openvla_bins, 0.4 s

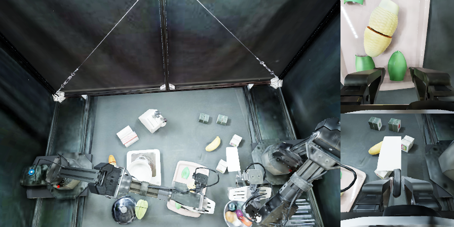R 285 258 860, -2 -36 93, 100 -4 1, 14. L 94 394 907, 1 42 91, 96 24 -13, 41. Camera 1009, -2 -42 -91

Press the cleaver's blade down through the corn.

128 128 128 128 128 128 0 126 116 107 131 136 133 141
